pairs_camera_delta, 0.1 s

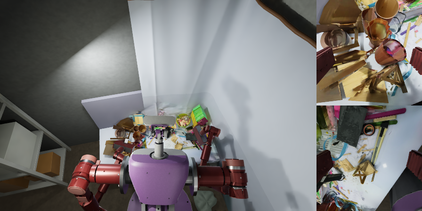R 348 311 1535, -11 46 88, 35 85 -40, 92. L -265 325 1481, 14 -11 98, 96 25 -11, 92. Camera 1631, -1 -56 -83

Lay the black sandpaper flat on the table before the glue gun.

R: position x=-18 y=-17 z=+39 rotation rx=+0.6 ry=+6.4 rz=+13.2 | L: position x=+38 y=-21 z=+21 rotation rx=-5.2 ry=-0.8 rz=+7.9
